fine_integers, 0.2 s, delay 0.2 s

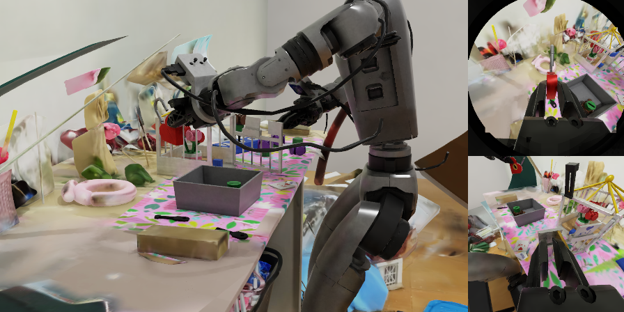R 175 -64 114, 58 75 -31, 79 -61 1, 9. L 284 314 186, 77 -49 -42, -54 -84 0, 16. Camera -66 1226 368, 26 -94 -24, -96 -26 0
17487,-6429,11400,-19703,-9737,-14303,910,28391,31445,18580,23280,-6787,14829,1595

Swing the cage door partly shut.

17356,-5659,11370,-19621,-9816,-14201,884,28388,31443,18573,23270,-6777,14833,0
